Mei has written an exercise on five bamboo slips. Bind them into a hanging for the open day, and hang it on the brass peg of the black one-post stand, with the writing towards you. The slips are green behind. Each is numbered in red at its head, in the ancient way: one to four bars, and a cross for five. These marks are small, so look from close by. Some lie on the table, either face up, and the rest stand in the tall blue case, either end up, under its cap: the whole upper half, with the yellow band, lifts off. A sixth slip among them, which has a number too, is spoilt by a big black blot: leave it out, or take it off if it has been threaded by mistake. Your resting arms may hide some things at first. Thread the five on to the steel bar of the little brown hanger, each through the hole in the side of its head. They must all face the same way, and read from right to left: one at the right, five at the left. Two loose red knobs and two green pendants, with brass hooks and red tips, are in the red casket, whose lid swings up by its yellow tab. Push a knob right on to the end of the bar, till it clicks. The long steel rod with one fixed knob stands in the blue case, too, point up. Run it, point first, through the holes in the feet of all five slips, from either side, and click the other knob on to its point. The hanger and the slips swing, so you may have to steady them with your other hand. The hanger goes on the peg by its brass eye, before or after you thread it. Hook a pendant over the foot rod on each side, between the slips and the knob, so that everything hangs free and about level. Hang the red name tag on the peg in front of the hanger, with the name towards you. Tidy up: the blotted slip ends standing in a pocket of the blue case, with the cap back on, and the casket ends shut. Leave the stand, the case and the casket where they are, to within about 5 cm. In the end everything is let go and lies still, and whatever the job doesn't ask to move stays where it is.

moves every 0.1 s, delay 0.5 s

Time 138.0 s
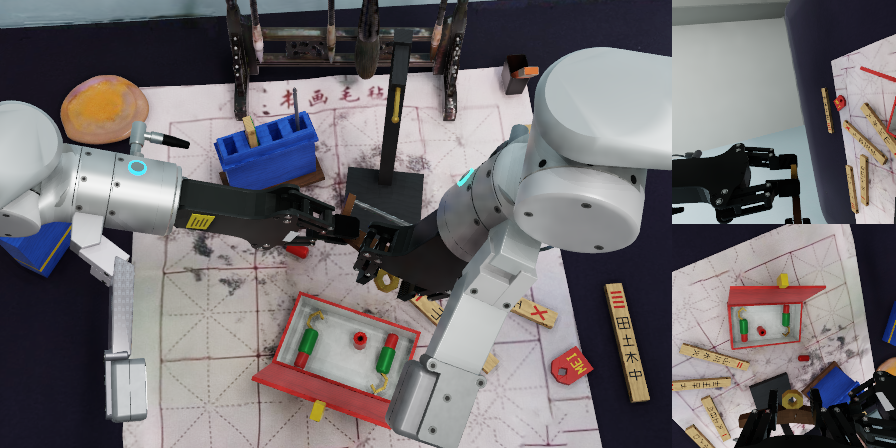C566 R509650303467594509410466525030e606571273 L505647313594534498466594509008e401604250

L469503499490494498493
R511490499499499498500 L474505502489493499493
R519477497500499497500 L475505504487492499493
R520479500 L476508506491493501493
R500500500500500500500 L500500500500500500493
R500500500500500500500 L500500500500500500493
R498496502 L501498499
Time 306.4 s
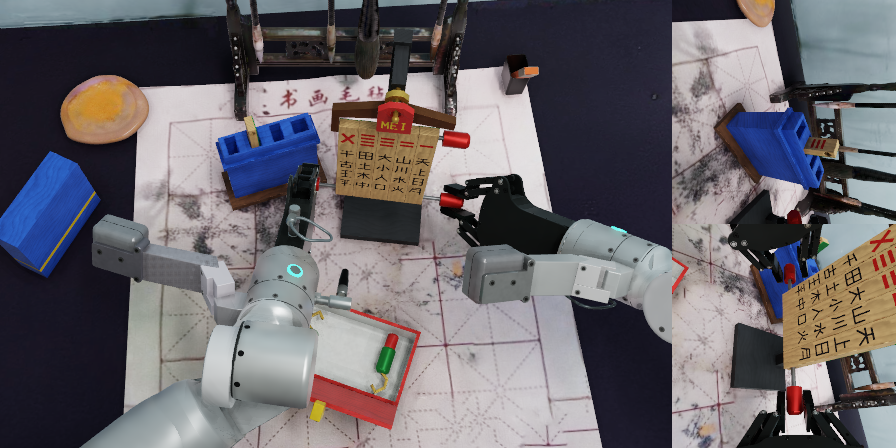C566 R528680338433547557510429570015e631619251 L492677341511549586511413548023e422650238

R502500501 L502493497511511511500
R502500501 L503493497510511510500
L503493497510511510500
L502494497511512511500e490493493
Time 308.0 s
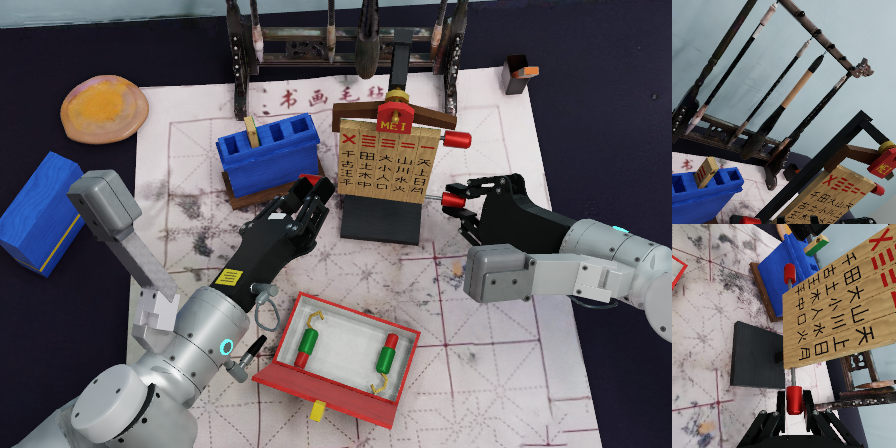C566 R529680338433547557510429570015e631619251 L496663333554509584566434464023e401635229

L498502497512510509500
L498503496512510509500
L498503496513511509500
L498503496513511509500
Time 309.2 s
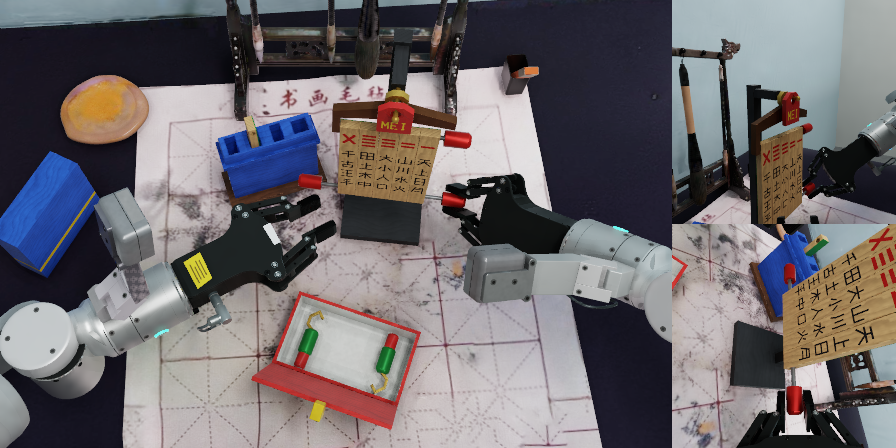C566 R529680338433547557510429570015e631619251 L499665326588501548548495413023e400629233

L502501496505505504500
L503503493511510508500
L502504495513511509500
L502505495512510509500
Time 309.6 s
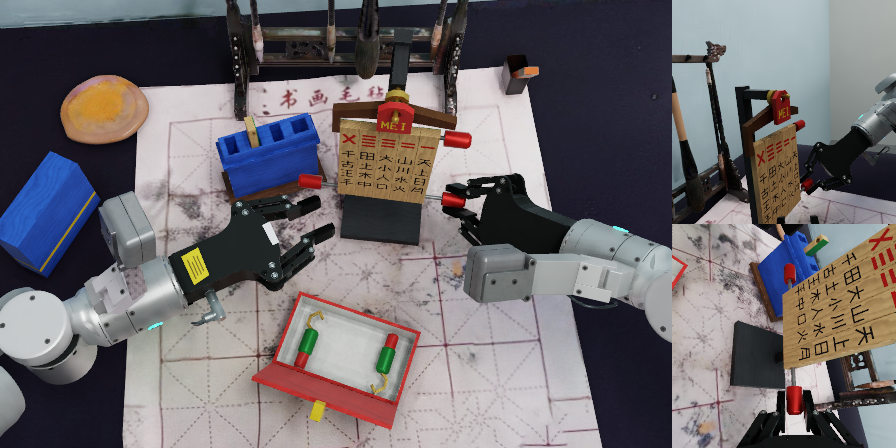C566 R529680338433547557510429570015e631619251 L498665326589502545545499411023e400629235

L502505495512510509500
L503505494512511509500
L503506494512511509500
L504506494512511510500
L504506494512511510500
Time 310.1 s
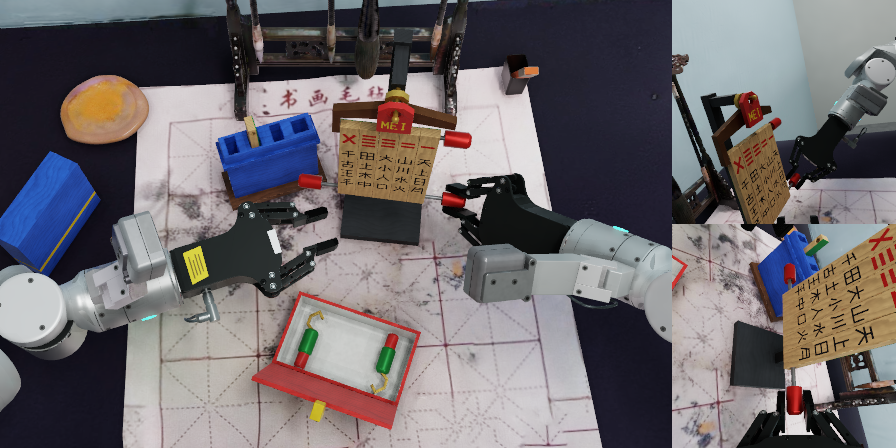C566 R529680338433547557510429570015e631619251 L500667323594507533532517407023e401628237

L504505494512511509500
L504507493512511510500
L504507493512511510500
L504506493512511509500
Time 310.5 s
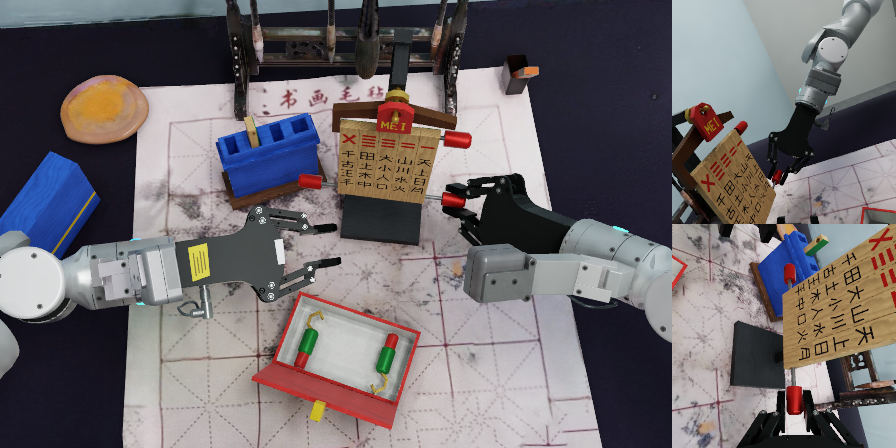C566 R529680338433547557510429570015e631619251 L501670319597516519512537408023e403627241

L504507493511510509500
L505507493511511510500
L505506492512511510500
L506505493512511509500
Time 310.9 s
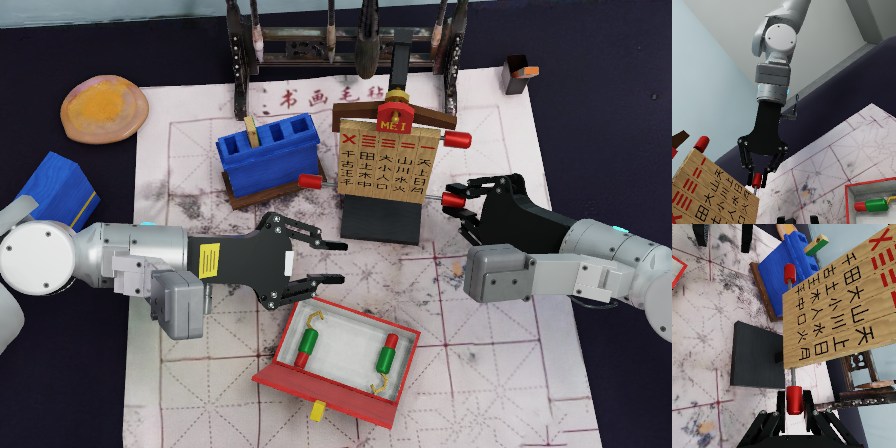C566 R529680338433547557510429570015e631619251 L503673316596529507490552415023e405625245

L505506492512511509500
L505506492512512510500
L506505492512512510500
L506505492512511510500e505500505
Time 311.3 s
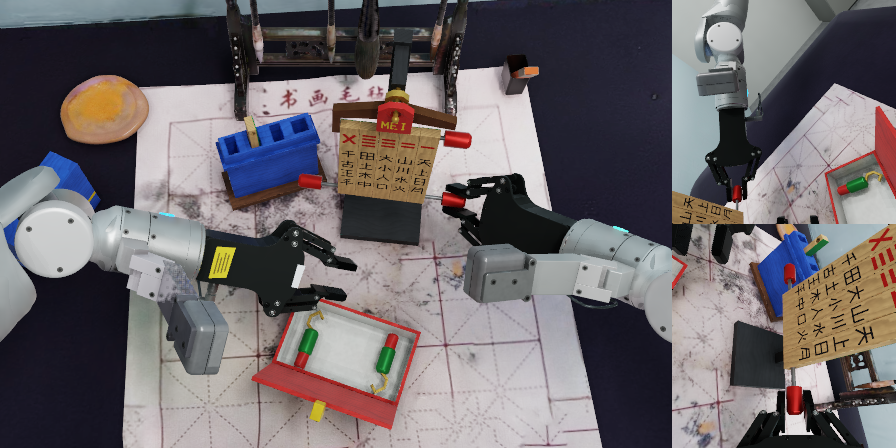C566 R529680338433547557510429570015e631619251 L504677313590543498469562428023e406622249

L505506492511511509500e504500504
L506506493511511509500
L506506492512511510500
L506505492512511509500
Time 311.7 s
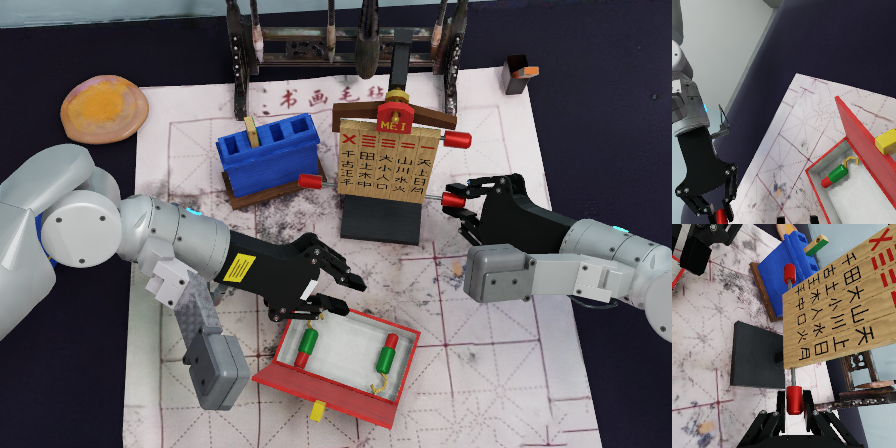C566 R529680338433547557510429570015e631619251 L506680310582557492448567447023e408620252

L505506492511511509500
L505507492511511510500
L506506492512511510500
L506506492512511510500
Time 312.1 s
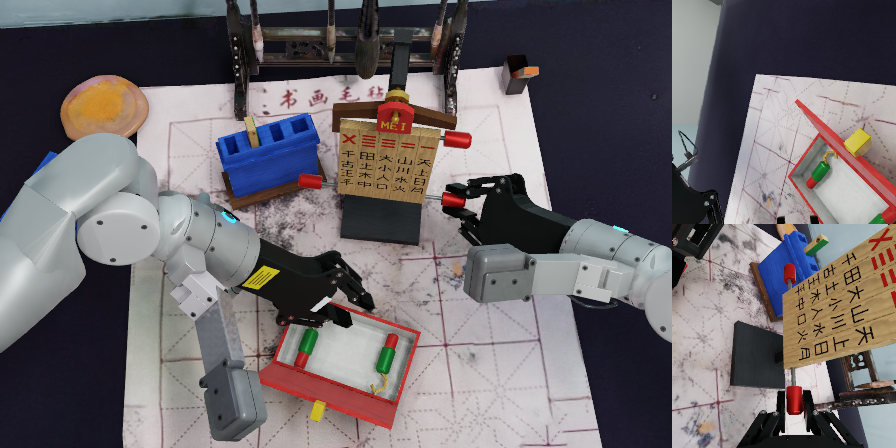C566 R529680338433547557510429570015e631619251 L507684307570571491431565468023e410619254

L505506492512511510500
L504503495507507505500
L504502495505506505500
L502505496507507507500
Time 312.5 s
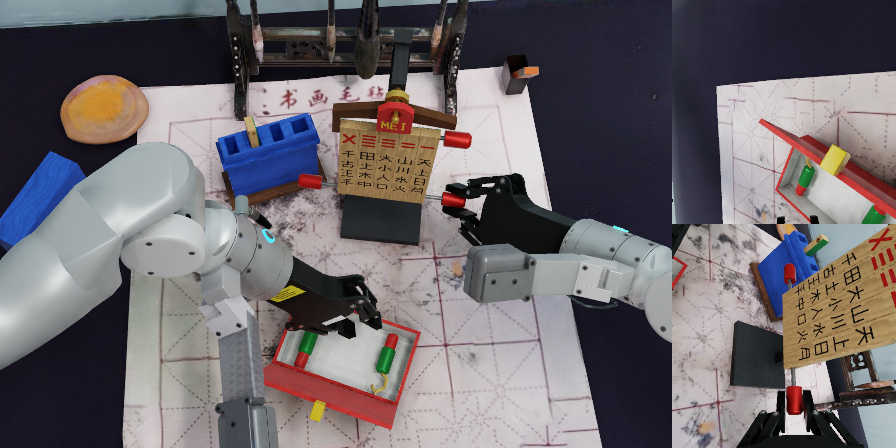C566 R529680338433547557510429570015e631619251 L509687304557582493418556490023e412618257

L505504495507507506500
L503504495507507506500
L503504495508508506500
L504504495508508506500
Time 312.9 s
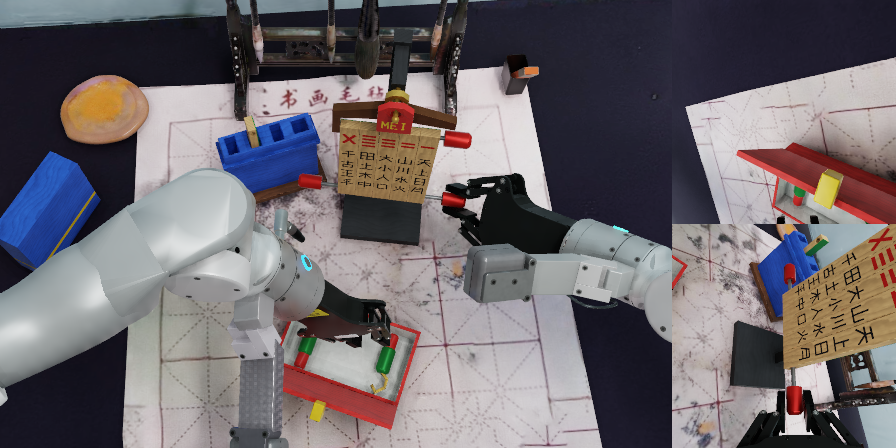C566 R529680338433547557510429570015e631619251 L510689302546589498412546508023e414617259

L503502496504504504500
L502500498
hold
hold
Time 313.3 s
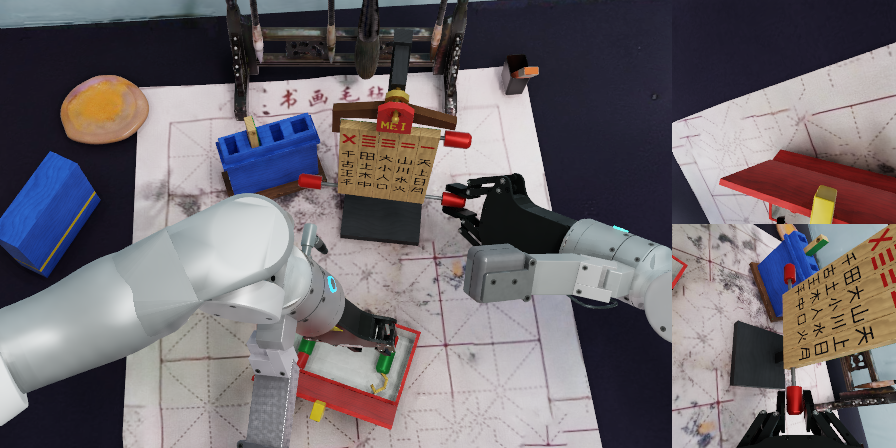C566 R529680338433547557510429570015e631619251 L511691300537593503409535522023e416616261

hold
L503507501
L505513501
L505515499500501499500
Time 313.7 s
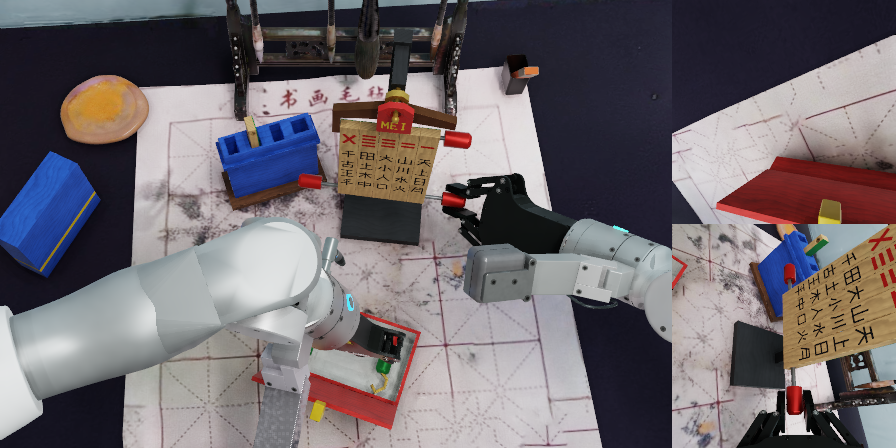C566 R529680338433547557510429570015e631619251 L511692299533594506409530528023e418616262

L504512499
L502508499
L502506499
L502507499
L503508499
L503508499
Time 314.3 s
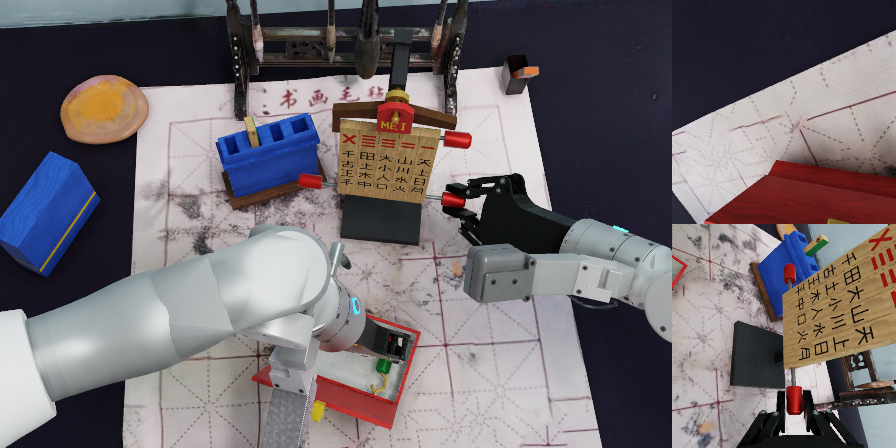C566 R529680338433547557510429570015e631619251 L513696300533594507409530529023e420618263

L502506499
L501504499
hold
L500502499500500500486
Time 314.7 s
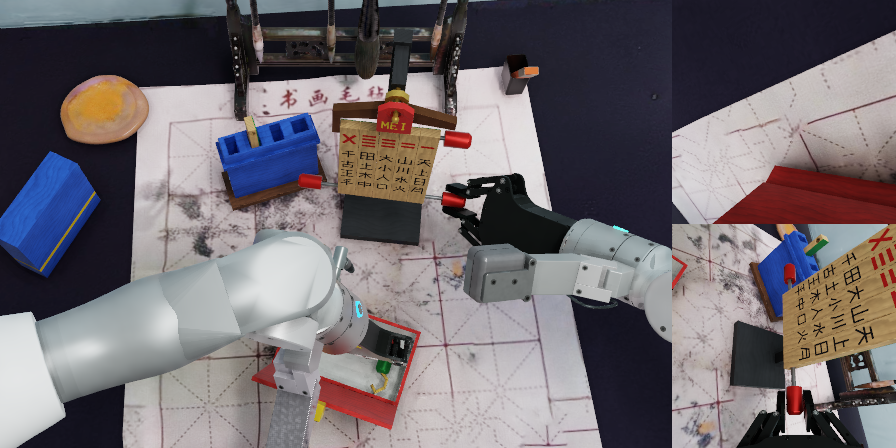C566 R529680338433547557510429570015e631619251 L514699300533594507409530529023e421619263

L500503499500500500486
L500502499500500500482
L500502499500500500485
L500502499500500500485
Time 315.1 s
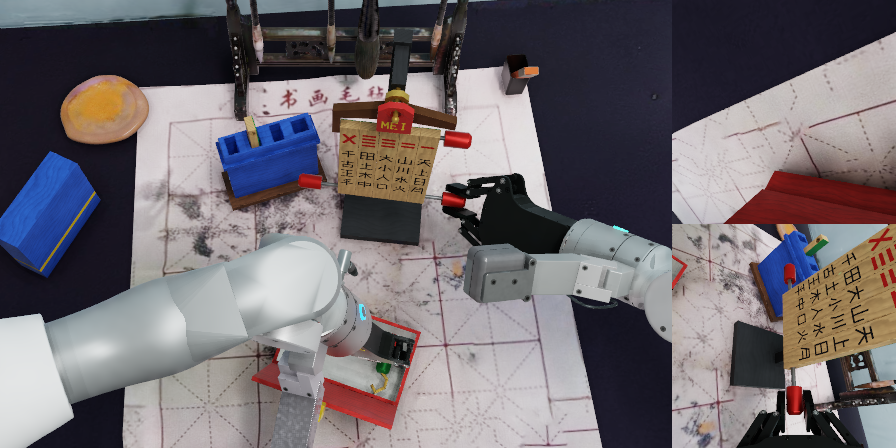C566 R529680338433547557510429570015e631619251 L515700300533594507409530529023e422620263

L500502499500500500485
hold
hold
hold
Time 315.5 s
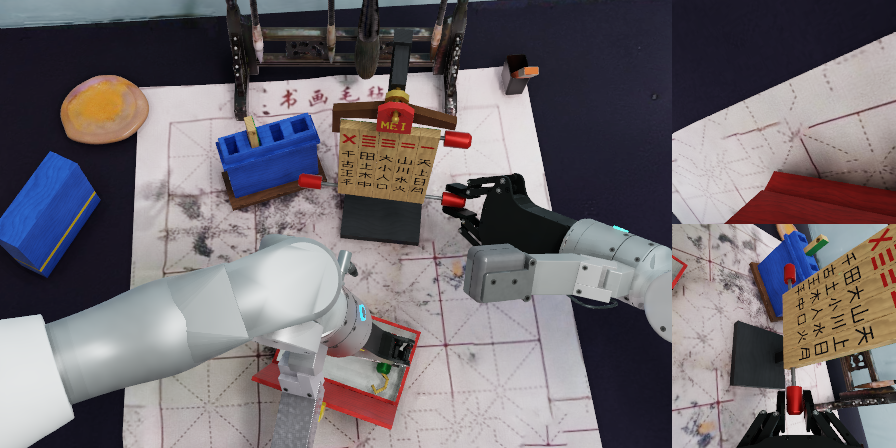C566 R529680338433547557510429570015e631619251 L515701300533594507409530530015e421620263

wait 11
L500485499
L500469499
L495464507497495496490
L488470512494490492490
L482481515493488491490
L481489515492487490490
L481493514491486490490
L480494513491486490490
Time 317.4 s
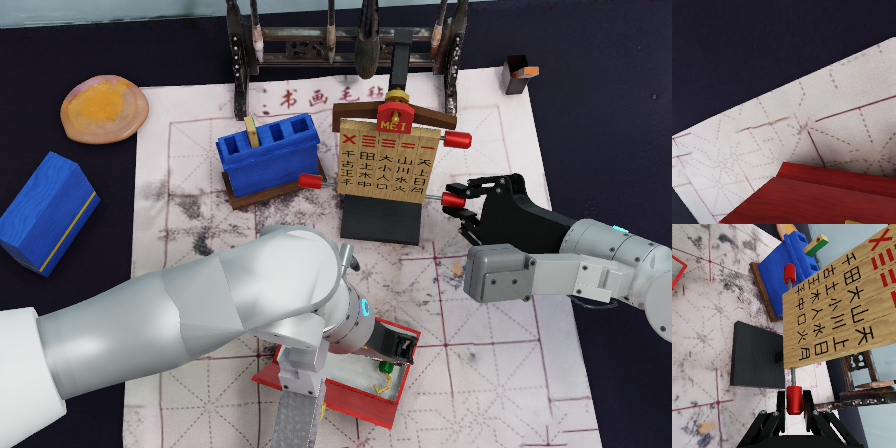C566 R529680338433547557510429570015e631619251 L515694299534594505409532528015e420618263

L481494513491487490490
L481494514491487490490
L482494514491487490490
L481494514491487490490
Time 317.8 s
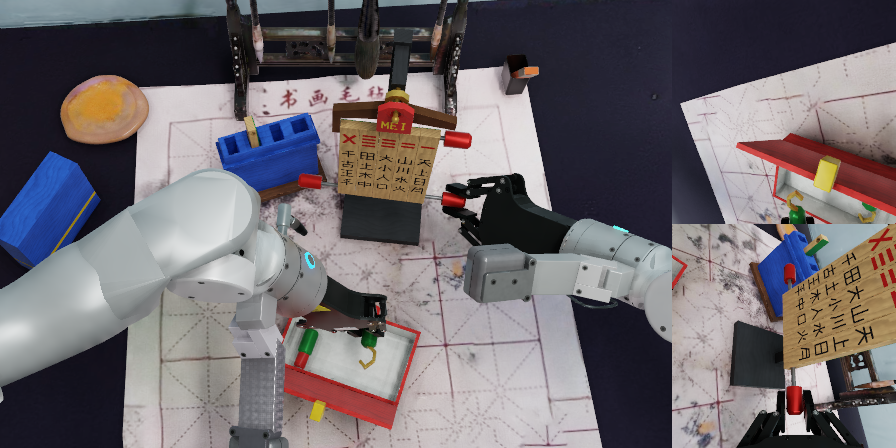C566 R529680338433547557510429570015e631619251 L509686304546589502412546508015e413616258

L481495515491486490490
L482495515491486490490
L482495515491487490490
L482495515491487490490
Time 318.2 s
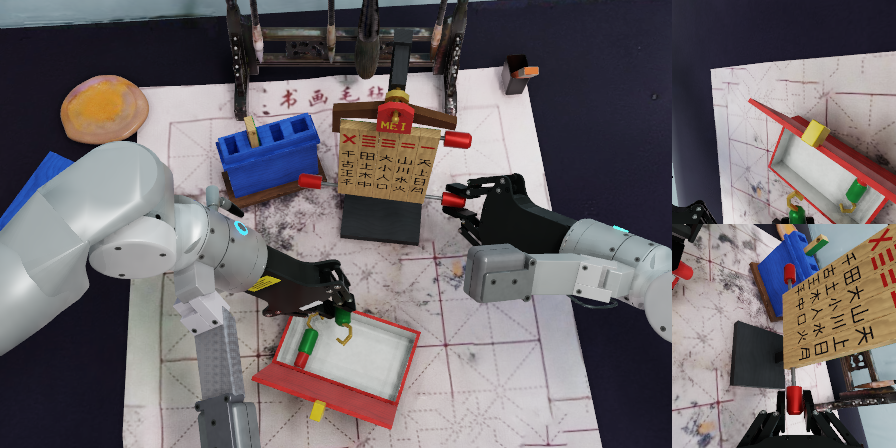C566 R529680338433547557510429570015e631619251 L502683309559580501421559485015e407616253

L483496515491486490490
L484497514491487490490
L486498514491487490490
L488498513491486490490
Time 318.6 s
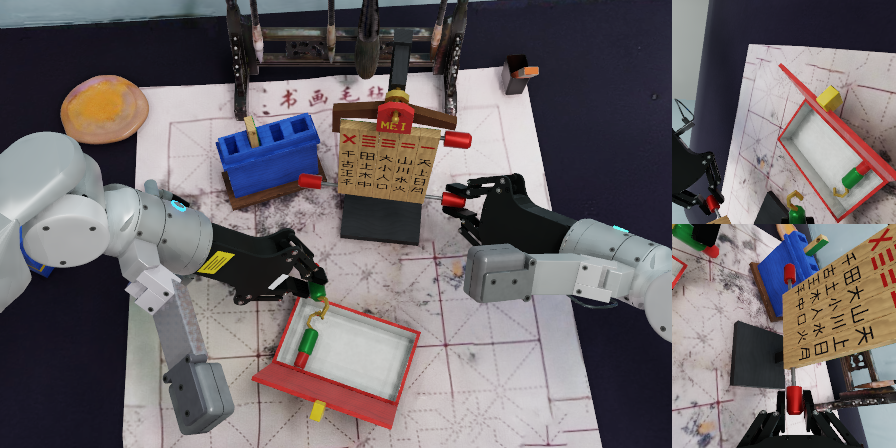C566 R529680338433547557510429570015e631619251 L495681314571570503436567462015e403617248

L489499512491486490490
L490499511491487490490
L492500511491487490490
L493501510491487490490
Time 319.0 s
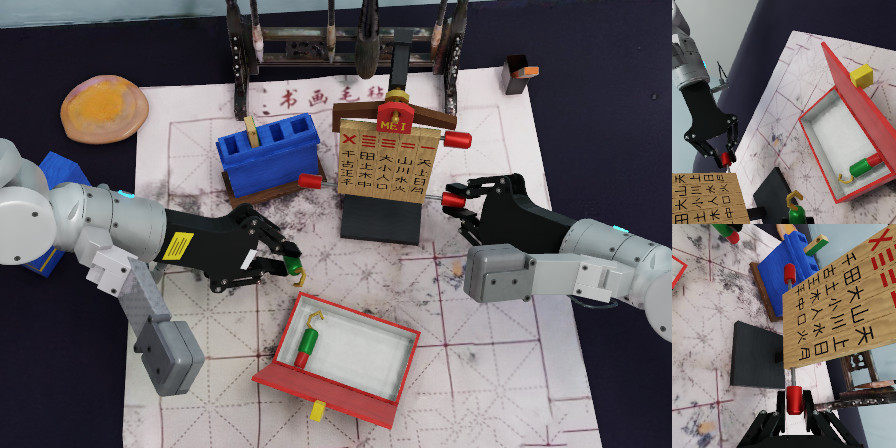C566 R529680338433547557510429570015e631619251 L490679320580559509455569443015e402618245

L494502509491487490490
L494502509491487490490
L495502508490487490490
L496502507490486490490
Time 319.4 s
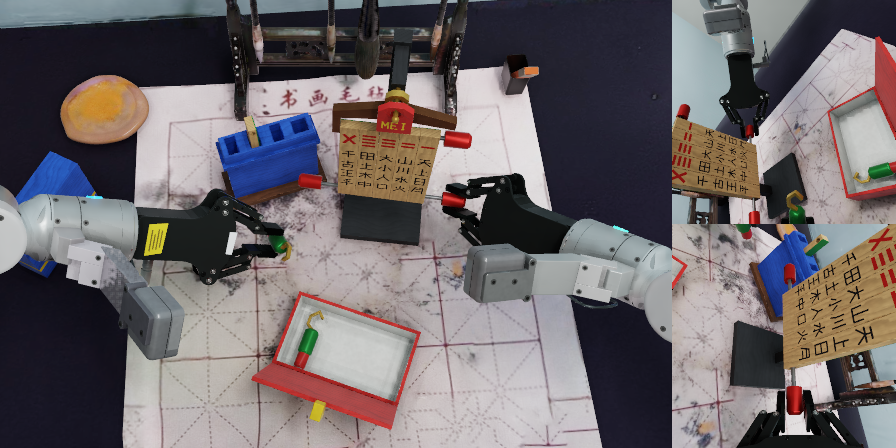C566 R529680338433547557510429570015e631619251 L486678325586548518479565427015e401620243

L498502507491487490490
L499502506491488490490
L499502507491487490490e500511490
L500503507491487490490e501512490
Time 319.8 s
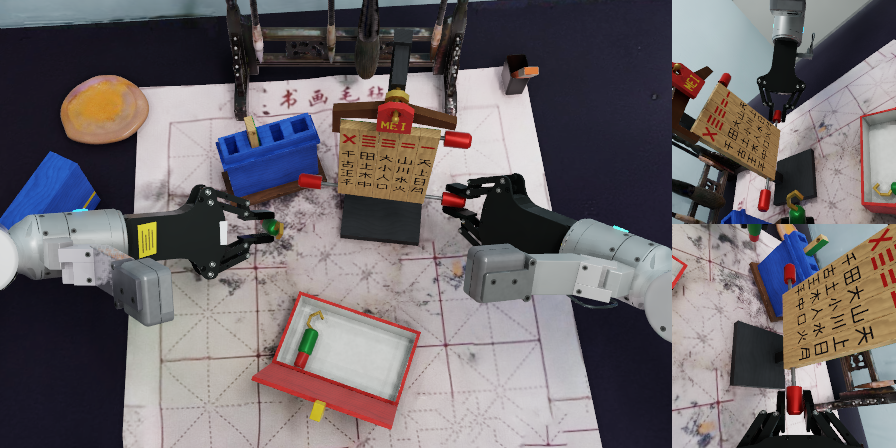C566 R529680338433547557510429570015e631619251 L485678329588537529503556417015e400623240

L500503508491487489490
L502504509491487489490
L504505510491488490490
L506506511491488490490
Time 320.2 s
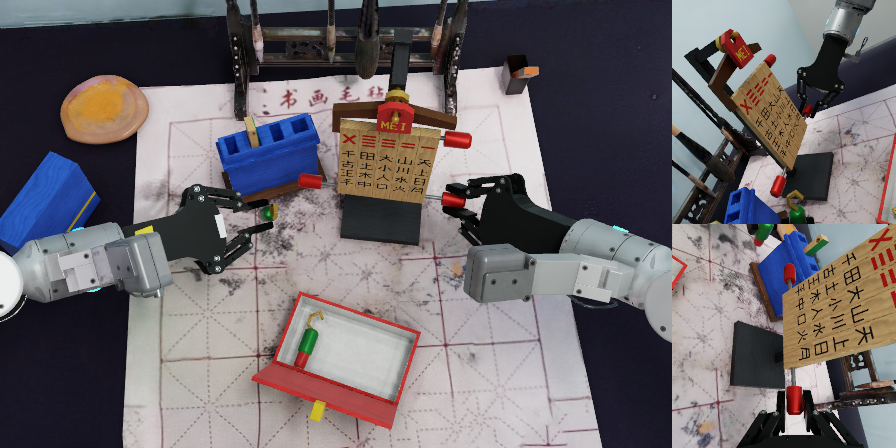C566 R529680338433547557510429570015e631619251 L484678332586529542527543414015e400626237

L508508516491487489490
L511511518491488489490
L516510514493491492490
L518506509496494495490
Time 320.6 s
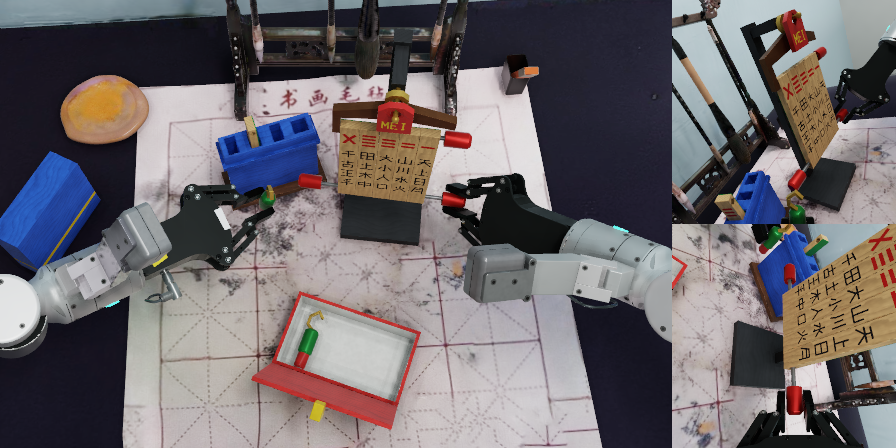C566 R529680338433547557510429570015e631619251 L483680337581522555550525417015e401630234

L517504505497496496490
L513502502498498498490
L511500500
L510499499
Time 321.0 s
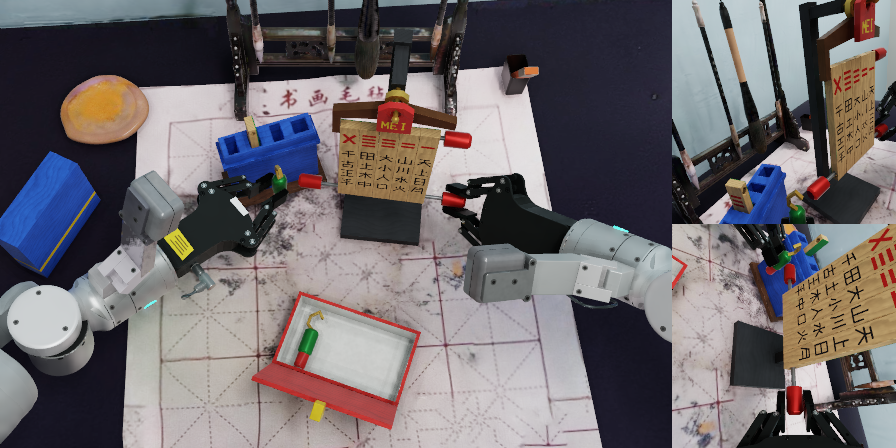C566 R529680338433547557510429570015e631619251 L487684343573518566566507425015e405636235

L509499499
L508499499
L508499499
L508499498
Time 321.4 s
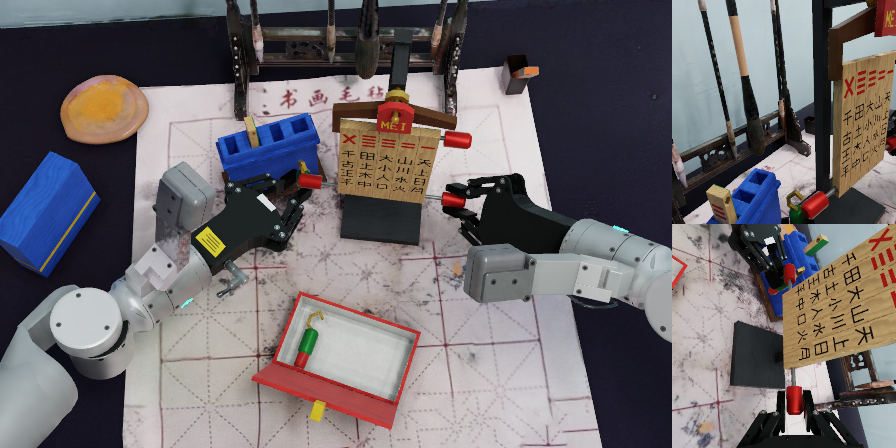C566 R529680338433547557510429570015e631619251 L493685346570518569570501429015e409639237

L506499499
L503500499
hold
hold
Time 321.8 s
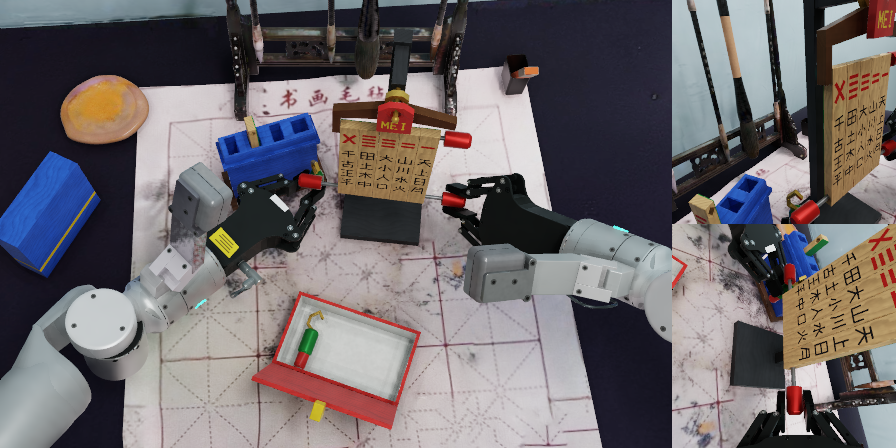C566 R529680338433547557510429570015e631619251 L496685345570518569570501429015e410640238

hold
hold
L501500497
L502501494
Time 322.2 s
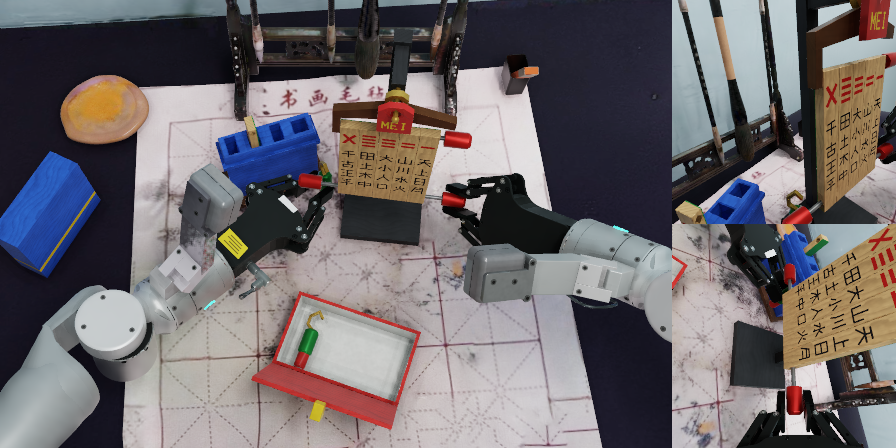C566 R529680338433547557510429570015e631619251 L498685345570518569570501428015e411640238

L502502492
L500501495500499501490
L500502496
L501505496
L501506496
L500504498
L500503498
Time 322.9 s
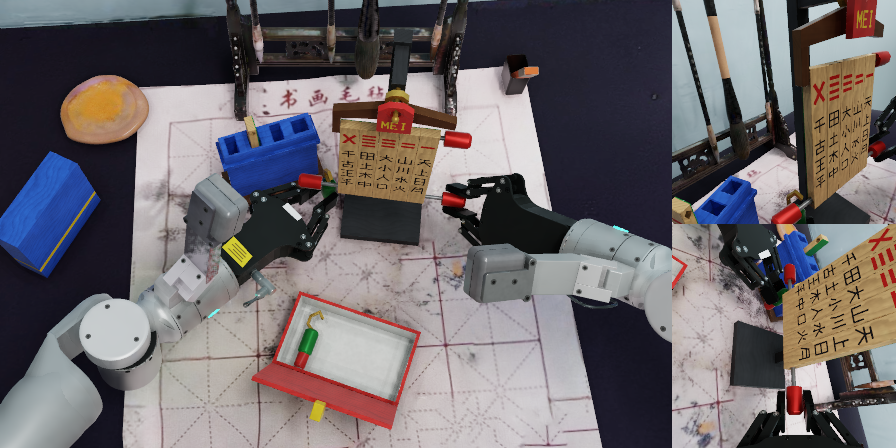C566 R529680338433547557510429570015e631619251 L499686343570518569570501429015e410640237

L499503499
L499503499
L499503499
L499503499
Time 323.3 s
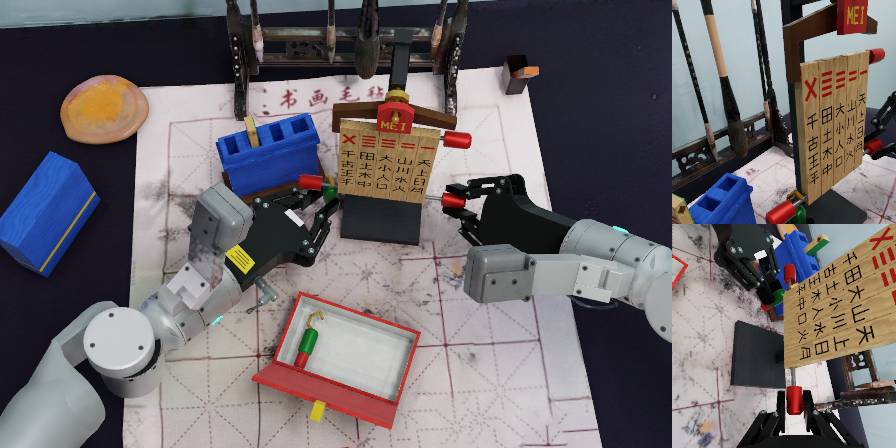C566 R529680338433548557510429570015e631619251 L500686342570518570571501429015e410641236

L499503499
L500503499
L500502499
L500502499
L500502499
L500502499
L500502499
hold
hold
hold
L500501498
L500501496
L499502497
L499502500
L500502500
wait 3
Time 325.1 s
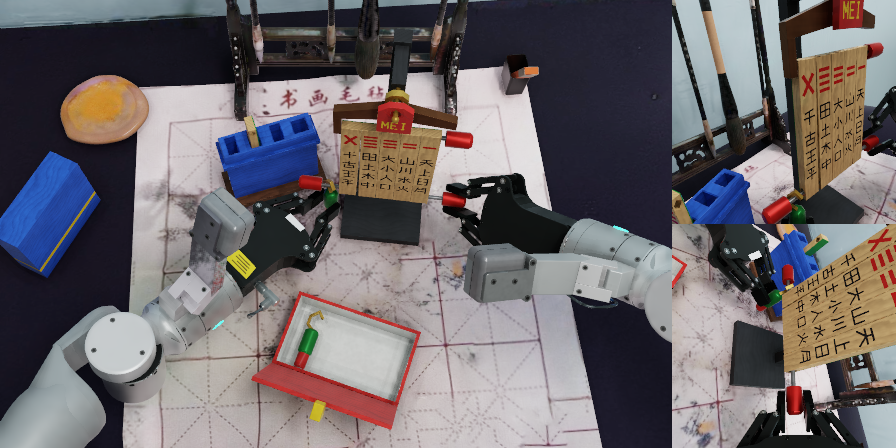C566 R529680338433547557510429570015e631619251 L500687341569518570571501429015e410641236

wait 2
R500501500500501500514 L499501500499500500514
R500501500500501500512 L499501500499500500512
R499501499499500500509 L499500500500500500509
R499503497 L499494503
R499503498 L499493504
R499502498 L500493504
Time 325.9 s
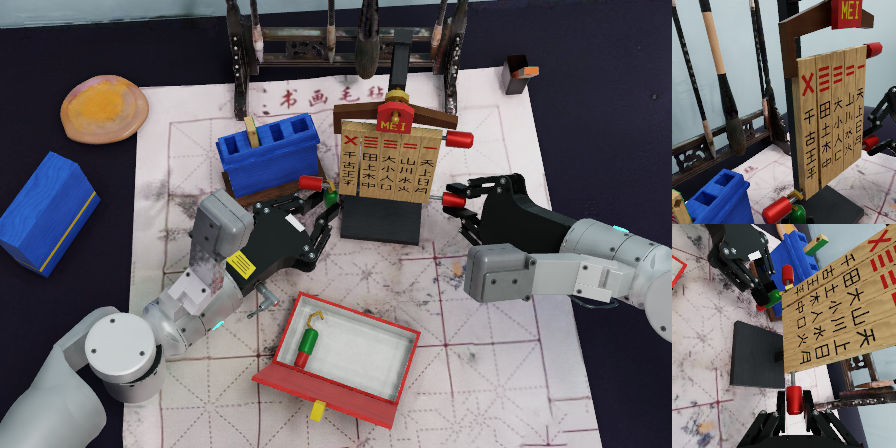C566 R529680338434547558510429570015e631619251 L500687341570518570570501429016e410641236

R500502498 L500492503
R500502498 L500492503
R500502498 L500492504
R513499492 L488489494501500499526
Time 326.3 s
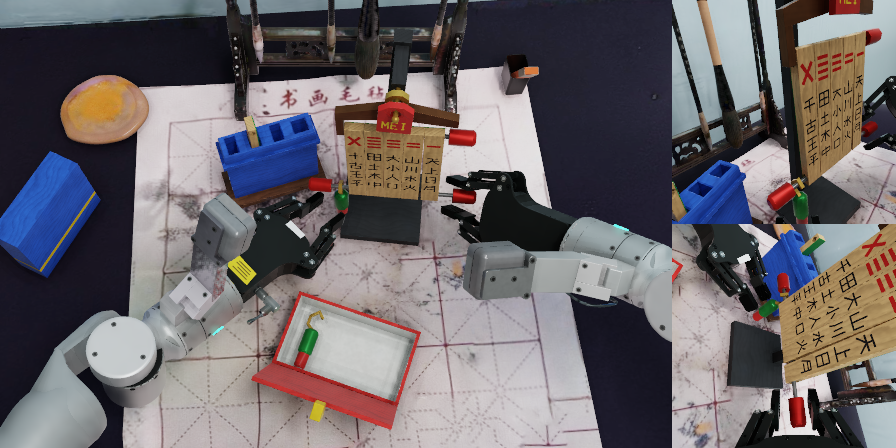C566 R529679338434547558511429570025e631619251 L500690340570520569570501429026e410641236

R525495485499499499500 L477486485501500500526
R528496486 L476487486501499500516
R514501488500496495500 L476481494499498502500
R503506487499492492500 L472476500498497505500
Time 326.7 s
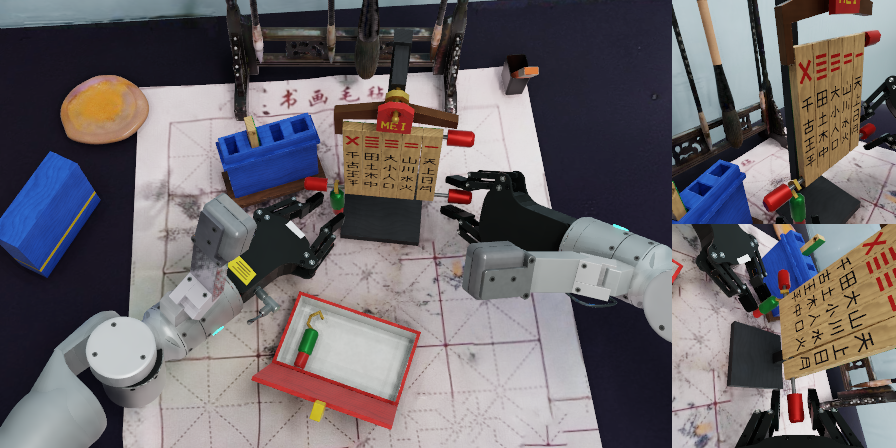C566 R529679338434547558511429570025e631618250 L500690340570520569570501429026e409641235

R498504487499491491500 L468470504498497506500
R497504489500491491500 L468470504497497506500
R495505490500491492500 L468471505497497506500
R494506490500491492500 L468472505497497506500
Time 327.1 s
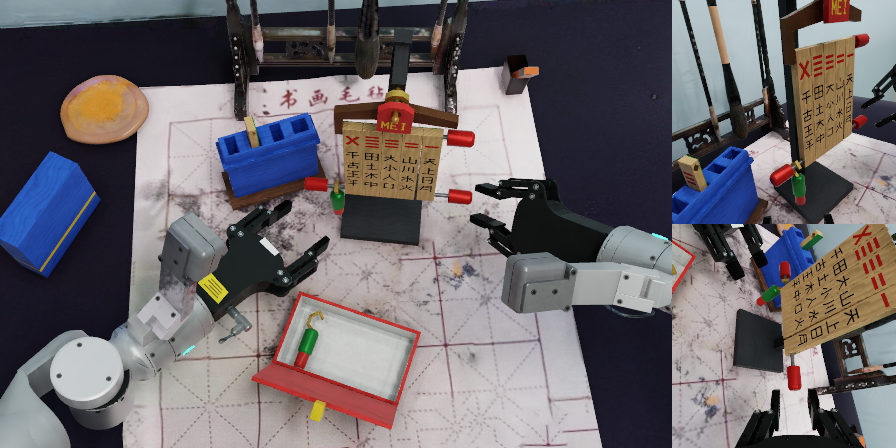C566 R537677334434549557508429570025e636615245 L492688333569522569570501429051e403636230

R493506490500491491500 L467474505497496506500
R492505490499491491500 L466476505497496506500
R491505490499491492500 L466477504496496506500
R490505490500491492500 L465480505496496506500
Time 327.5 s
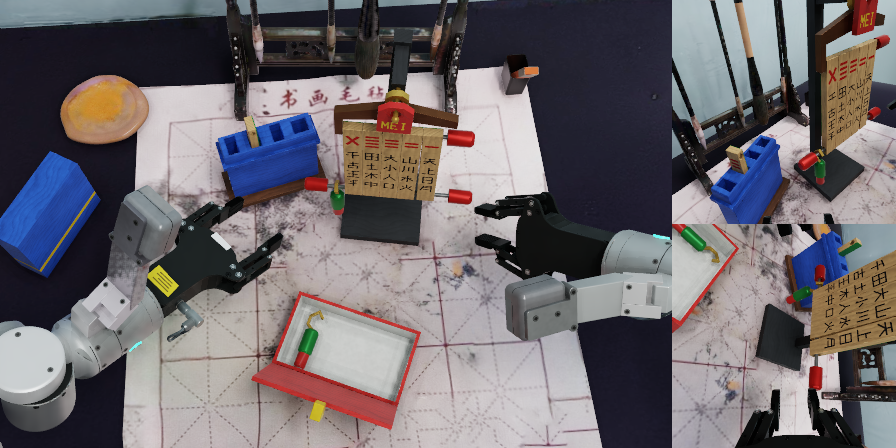C566 R536679329434557548490429570025e636612246 L479682332564534569573502432051e395627225

R489506489500490491500 L465482505496495506500
R488505489500490491500 L465484505496495506500
R486505490500491492500 L466487505496495505500
R483505490499491492500 L465490505495494504500
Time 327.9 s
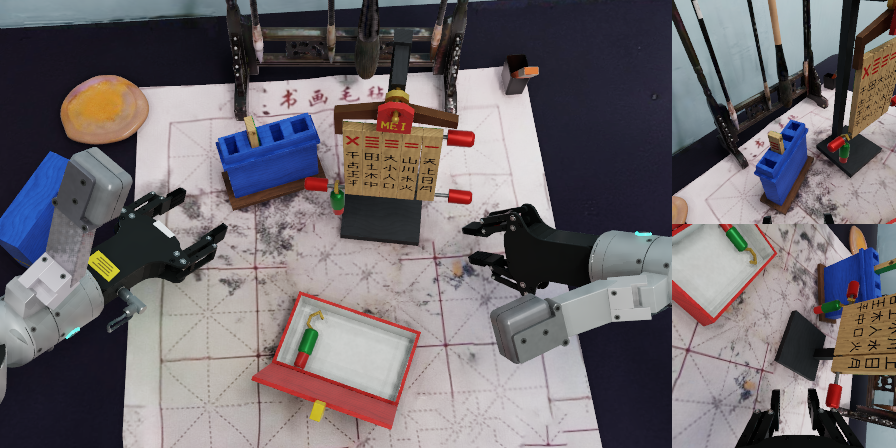C566 R534682325436566539472432568025e634612249 L465676332556546569577503436051e390617221

R482506489499490492500 L463492504494494504500
R480505490500490491500 L464495505495494503500
R478506489500491491500 L464498506495494503500
R476505489500491492500 L465501505495494503500
